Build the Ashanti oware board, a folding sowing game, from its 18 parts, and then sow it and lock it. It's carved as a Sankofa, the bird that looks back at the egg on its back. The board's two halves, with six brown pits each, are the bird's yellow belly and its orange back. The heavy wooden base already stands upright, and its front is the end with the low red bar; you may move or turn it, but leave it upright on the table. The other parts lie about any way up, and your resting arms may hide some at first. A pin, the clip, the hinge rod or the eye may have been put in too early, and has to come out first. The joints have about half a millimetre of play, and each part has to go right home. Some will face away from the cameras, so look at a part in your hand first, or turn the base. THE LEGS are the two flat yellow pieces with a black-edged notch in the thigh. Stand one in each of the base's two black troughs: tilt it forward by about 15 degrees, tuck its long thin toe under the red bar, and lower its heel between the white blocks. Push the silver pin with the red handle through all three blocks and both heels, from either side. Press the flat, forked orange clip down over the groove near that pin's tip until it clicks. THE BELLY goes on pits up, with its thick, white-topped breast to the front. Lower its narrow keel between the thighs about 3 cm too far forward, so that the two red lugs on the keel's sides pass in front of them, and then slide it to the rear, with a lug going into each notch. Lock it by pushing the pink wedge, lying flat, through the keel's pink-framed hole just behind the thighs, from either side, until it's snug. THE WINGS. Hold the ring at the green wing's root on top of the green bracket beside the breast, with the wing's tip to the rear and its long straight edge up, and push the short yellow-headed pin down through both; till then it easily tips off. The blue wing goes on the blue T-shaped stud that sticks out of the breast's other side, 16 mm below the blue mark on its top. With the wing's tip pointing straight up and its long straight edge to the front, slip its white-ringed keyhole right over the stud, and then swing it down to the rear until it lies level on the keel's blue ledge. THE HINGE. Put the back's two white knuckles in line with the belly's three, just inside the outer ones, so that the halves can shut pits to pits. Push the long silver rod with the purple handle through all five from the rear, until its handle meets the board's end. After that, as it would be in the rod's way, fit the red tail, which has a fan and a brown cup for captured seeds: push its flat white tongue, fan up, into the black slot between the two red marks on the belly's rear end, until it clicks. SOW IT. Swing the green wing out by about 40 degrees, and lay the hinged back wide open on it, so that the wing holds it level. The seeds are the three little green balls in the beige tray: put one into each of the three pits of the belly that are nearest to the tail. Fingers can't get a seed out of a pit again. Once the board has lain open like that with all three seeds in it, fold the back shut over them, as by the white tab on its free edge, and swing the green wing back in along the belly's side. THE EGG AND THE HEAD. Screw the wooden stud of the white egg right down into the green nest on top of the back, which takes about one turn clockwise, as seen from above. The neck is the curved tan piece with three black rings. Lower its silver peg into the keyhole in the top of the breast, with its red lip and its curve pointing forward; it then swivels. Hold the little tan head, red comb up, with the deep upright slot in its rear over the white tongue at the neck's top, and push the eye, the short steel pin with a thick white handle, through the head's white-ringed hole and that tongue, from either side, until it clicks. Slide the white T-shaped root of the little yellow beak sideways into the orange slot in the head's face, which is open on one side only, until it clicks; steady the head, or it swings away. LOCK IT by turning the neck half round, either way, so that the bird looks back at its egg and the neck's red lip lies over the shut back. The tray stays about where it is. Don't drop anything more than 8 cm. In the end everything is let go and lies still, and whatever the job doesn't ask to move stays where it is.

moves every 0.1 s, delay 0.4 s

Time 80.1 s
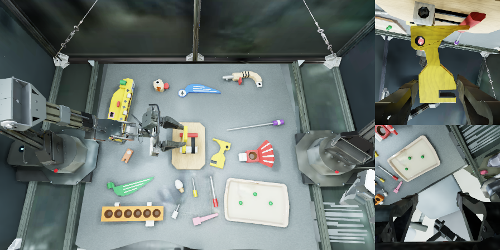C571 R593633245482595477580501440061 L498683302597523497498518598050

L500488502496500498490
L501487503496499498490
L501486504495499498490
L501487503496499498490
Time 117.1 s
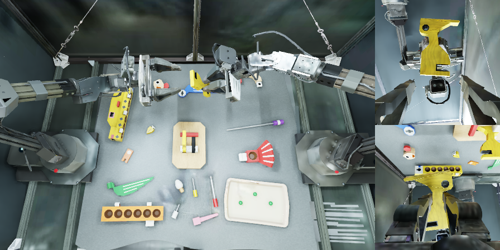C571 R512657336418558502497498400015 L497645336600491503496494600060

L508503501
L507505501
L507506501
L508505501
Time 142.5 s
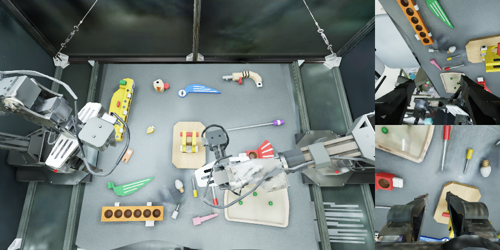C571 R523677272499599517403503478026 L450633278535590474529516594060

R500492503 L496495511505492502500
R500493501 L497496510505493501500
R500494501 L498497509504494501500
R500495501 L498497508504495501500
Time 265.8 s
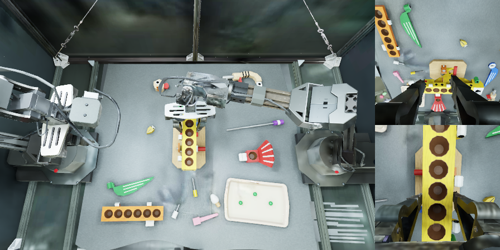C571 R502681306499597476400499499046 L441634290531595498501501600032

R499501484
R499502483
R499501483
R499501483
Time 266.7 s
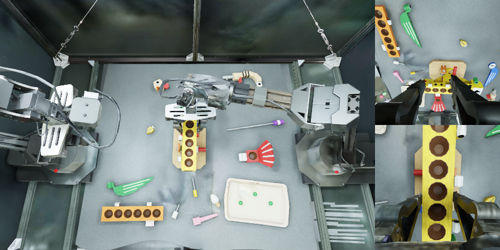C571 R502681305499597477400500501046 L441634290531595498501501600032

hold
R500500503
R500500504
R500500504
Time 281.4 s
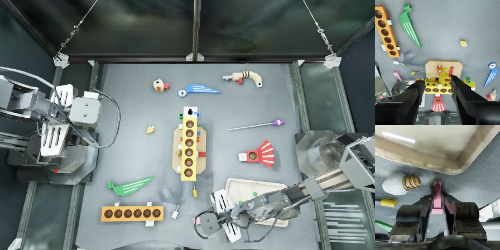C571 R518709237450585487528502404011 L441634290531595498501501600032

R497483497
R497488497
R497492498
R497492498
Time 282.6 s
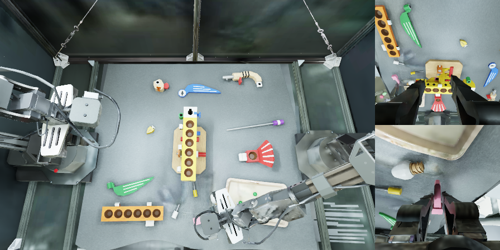C571 R517702237449585487527501404011 L441634290531595498501501600032

L501494499501502500507
L501489499501504500507
R502498506 L505485498503509499500
R503497513 L507484498504512499500
R509495522500500498491 L510486497504516499500
R515494530500500496491 L512487496505518499500
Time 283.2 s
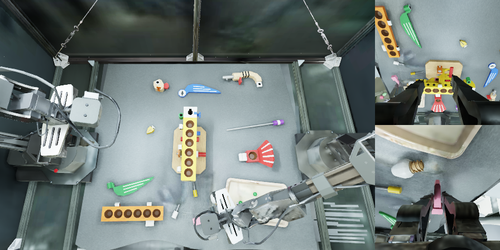C571 R517702237449585487527501404011 L441633290530595499502501600038

R524488524499499495491 L513489495505518498500
R532483515497498494491 L513491494505518498500
R530486507497498495491 L510492496504514498500
R529486497496498495491 L510493496504513498500
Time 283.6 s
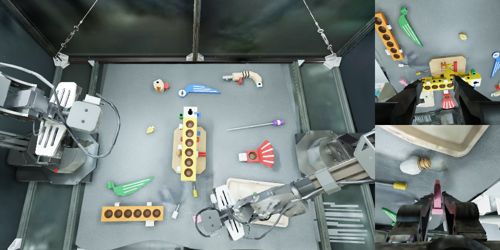C571 R518698242449585485530502405011 L444629289530595498520496598038

R530485490496497494491 L511493496504513498500
R532482484495496494491 L511493496504514498500
R530479480495496495491 L511493495504514498500
R527477479496497496491 L512494495504514498500
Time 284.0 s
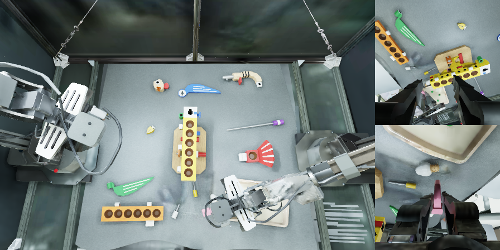C571 R527689245452585480534496406011 L448627288529596497541490591038

R524477480496498496491 L512495494504514498500
R511471485497504498491 L512494494504515497500
R499466490497509501491 L512495494504516497500
R494467494499510502491 L511495494503514497500
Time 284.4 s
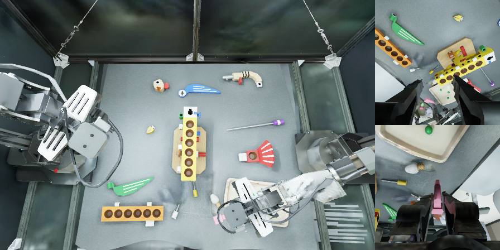C571 R535681239455585473537490408011 L452627286529596497554486583038

R484472501499512504491 L512495493503515498500
R476476505500514505491 L514495492504517497500
R479485506500511504491 L511496493503513497500
R476491509501511504491 L512496492503515497500
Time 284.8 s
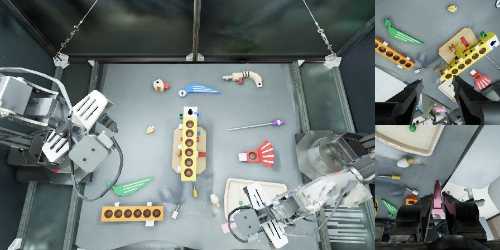C571 R536668236452584473529486405010 L455626285530595496569481570038

R470493510500513505491 L514496491505518497500
R464497512500514506491 L516496489505521497500
R463501512500513506491 L517496488505521497500
R468509508501509504491 L517497488505521497500
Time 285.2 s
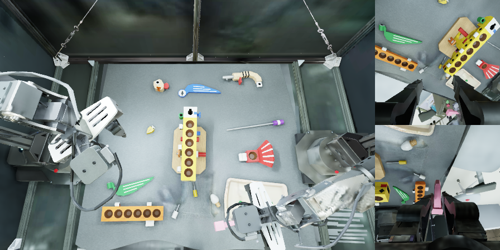C571 R529660237443580479516486402010 L460626283530595495580478555038

R472513504501506503491 L517498487505521497500
R480516500501503501491 L516498486505521496500
R485517499 L516498486505521496500
R491513499 L516499486505521496500
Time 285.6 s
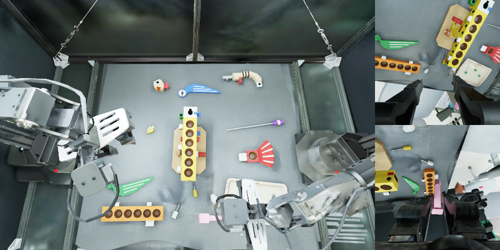C571 R517658241434574489501486401010 L466627279530595494592473527038

R495509500 L516499486505521496500
R497507501 L516499485505521496500
R497507501 L516499485505521496500
R497507501 L515499484505521496500
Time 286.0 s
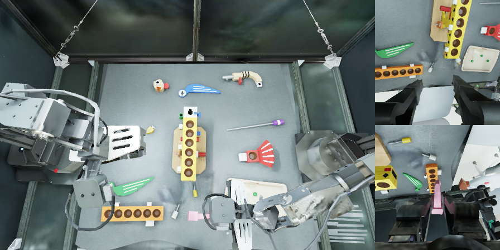C571 R513661241433574490500486401010 L471629276530595493595470503038

R499505501 L515499484505521496500
R500502500 L515500483505521496500
L515501484505521496500
L514501483505521496500
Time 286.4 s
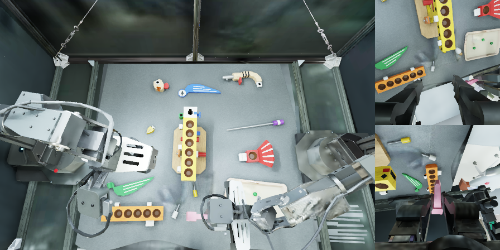C571 R512662241434574490500486401010 L477631271530595492592469475038

L514501483505520496500
L514501482505521495500
L514502482505521495500
L514502482505521495500
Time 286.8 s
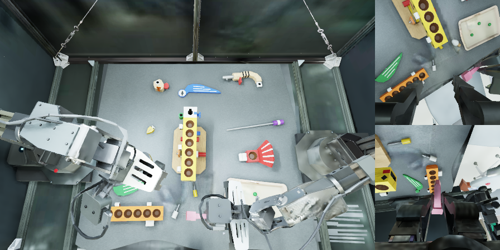C571 R512663241434574490499487401010 L483634265530595491579470446038

L513503482505520496500
L512504482505521496500
L512504481504521495500
L512505481504520495500
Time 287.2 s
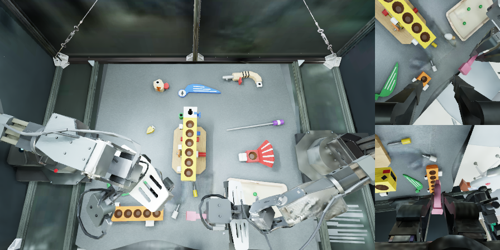C571 R512663241434574490499487401010 L488637260530595490563472427038

L511506479504520495500
L511506480504519496500
L510506481504519496500
L508505483503517496500
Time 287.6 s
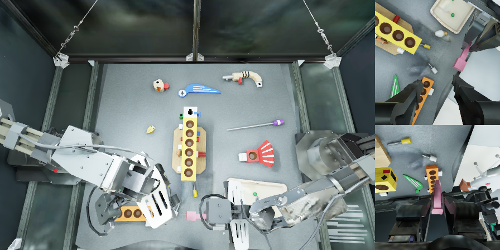C571 R512663241434574490499487401010 L493641254530595489541477412038

L507505485502514496500
L504500489501508497500
L502500491500506497500
L502500493500506498500
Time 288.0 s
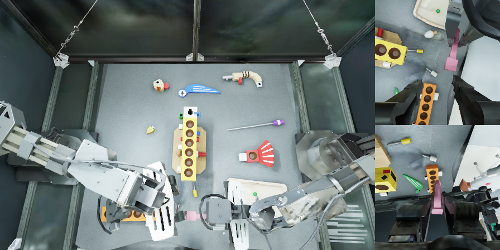C571 R512663241434574490499487401010 L497647248530595488518482403038

L502500494501506498500
L500501495500504499500
L500500495500503498500
L500501497
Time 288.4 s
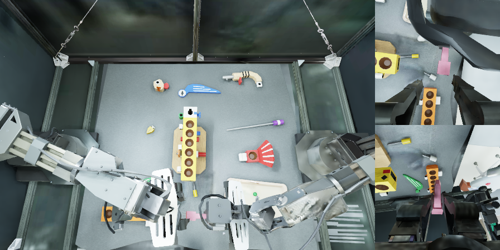C571 R512663241434574490499487401010 L499649245531594486508483402038

L499503497500502499500
L499502498
L498499498
L497497499
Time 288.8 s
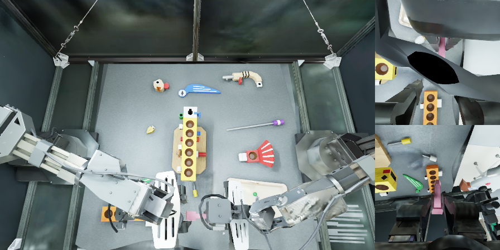C571 R512663241434574490499487401010 L500651243531594486504484401038

L497496500
L497496499
L497496500
L497495500
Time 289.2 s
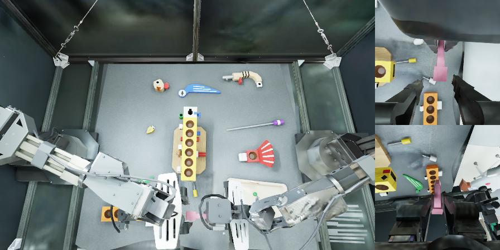C571 R512663241434574490499487401010 L500652243531594486503484401038

L497495500
L498495500
L498494500
L498497500
L499498500
hold
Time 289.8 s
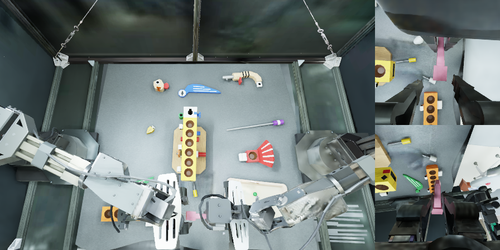C571 R512663241434574490499487401010 L500653243531594486503485401038

hold
hold
hold
hold
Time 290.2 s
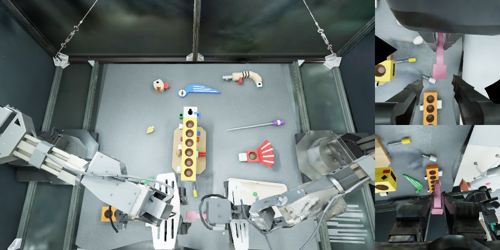C571 R512663241434574490499487401010 L500652243531594486503484401038

hold
L502504499
L504509497
L505513496
L506517496501501500500
L505515497
L505515498
L505514499
L503513500
L503512500
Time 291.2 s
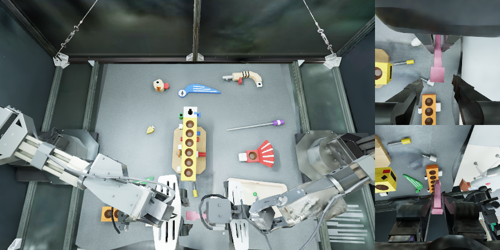C571 R512663241434574490499487401010 L501654242533593485502484401038

L504513500
L504513500
L504514500
L504514500
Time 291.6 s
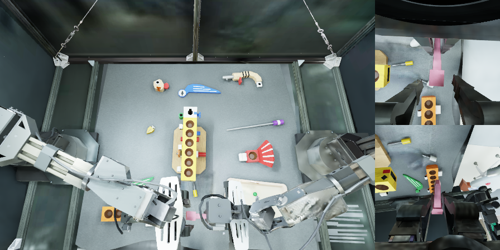C571 R512663241434574490499487401010 L502656241533593485502484401038

L504512501
L503510501
L502507501
L502508501
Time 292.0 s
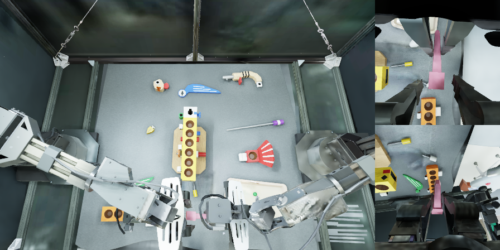C571 R512663241434574490499487401010 L502658241533593485502484401038

L502508502
L501505501
L501503500
hold
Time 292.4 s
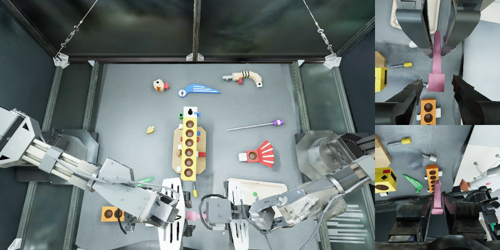C571 R512663241434574490499487401010 L503659241532593485502484401038

hold
hold
hold
L500499500500500500462
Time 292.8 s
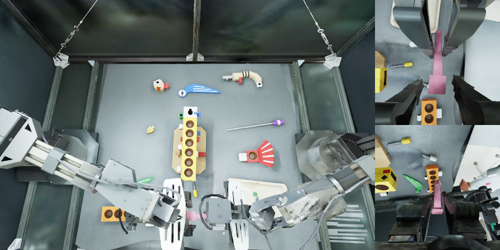C571 R512663241434574490499487401010 L503661241532594486502485401038

L500499500500500500462
L500500501500500500475
L500499500500499500479
L500499500500500500479
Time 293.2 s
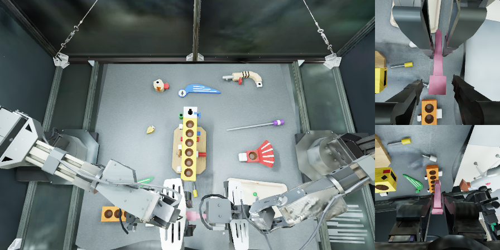C571 R512663241434574490499487401010 L503661241532594486502485401025

L500500500500500500479
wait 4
R499501500500500501514
R500501500500500500512
R500501500500500500509
hold
hold
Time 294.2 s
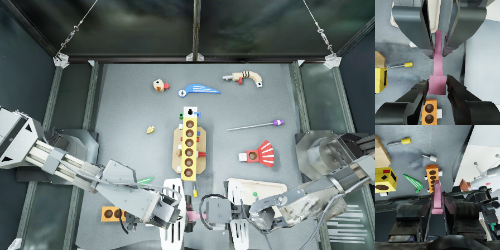C571 R512662241433574491499486401016 L503661241532594486501485401022

hold
R504497501
R508493502
R513487502
R517481502
R519480501
R520482500
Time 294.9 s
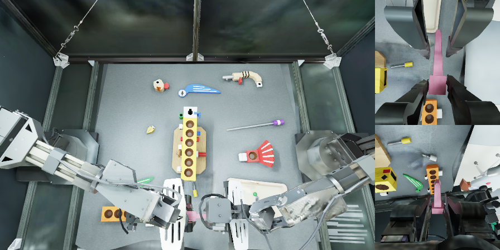C571 R512662241434574491498486401021 L503661241532594486501485401022

R514488498
R508495498
R505499497
R504500497
